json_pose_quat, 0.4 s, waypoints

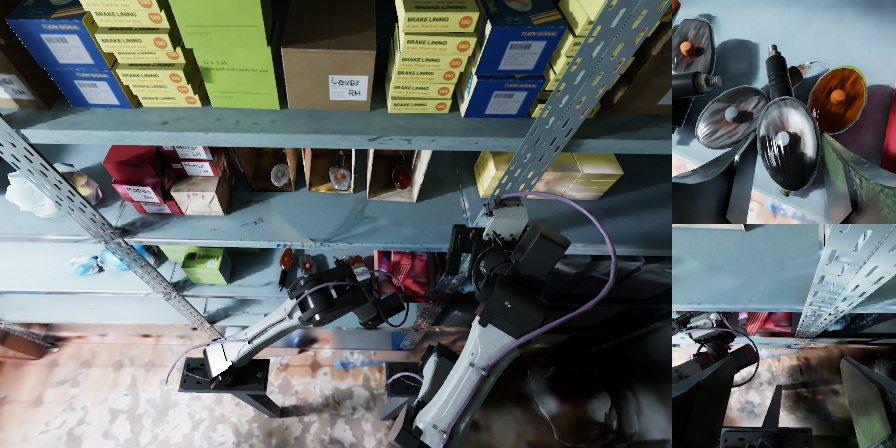R 190 -292 499, 85 1 -53, 1 -100 0, 87. L 317 -61 51, 90 35 -28, 37 -93 2, 51. Camera -163 -20 1143, 54 1 -84, 2 -100 1
{"right": {"position": [0.190, -0.292, 0.499], "rotation": [0.002, -0.875, -0.004, -0.485], "gripper": 0.087}, "left": {"position": [0.317, -0.061, 0.051], "rotation": [0.106, -0.784, -0.155, -0.592], "gripper": 0.051}}

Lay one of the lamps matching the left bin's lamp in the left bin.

{"left": {"position": [0.312, -0.055, 0.098], "rotation": [0.118, -0.785, -0.145, -0.591], "gripper": 0.010}}
